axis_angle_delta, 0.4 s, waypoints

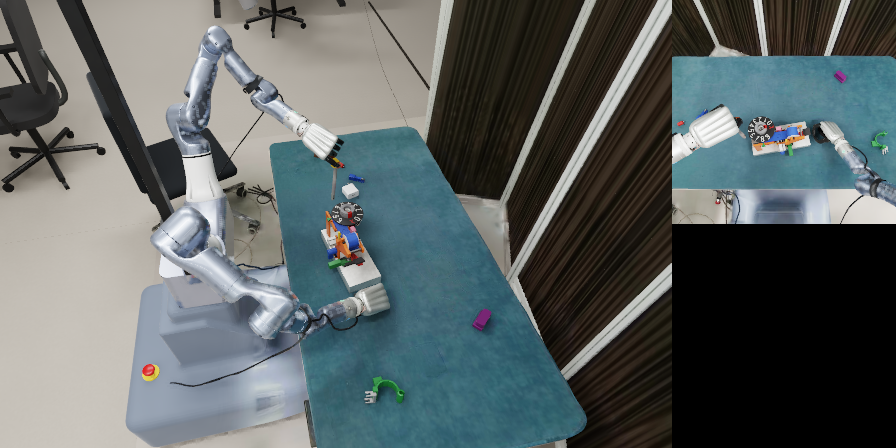R 439 -153 18, -16 83 -53, 98 19 -1, 0, tips -16 102 95, -37 108 127, -34 77 77, -48 82 64, -65 80 58. L 409 159 309, 46 4 -89, 34 -93 14, 27, tips -5 99 115, 12 119 146, 13 82 71, 32 78 72, 49 80 66. Camera 225 -829 1142, 12 65 -75, 98 -19 -1

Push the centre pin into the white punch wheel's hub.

right position: 0.0 0.0 0.0; rotation: 0.41 -0.44 -0.80 0.1; gripper: 0.0; thumb: 0.0 0.0 0.0; index: 0.0 0.0 0.0; middle: 0.0 0.0 0.0
left position: 1.8 -6.4 2.8; rotation: 0.68 -0.48 -0.56 14.4; gripper: 0.0; thumb: 0.0 0.0 0.0; index: 0.0 0.0 0.0
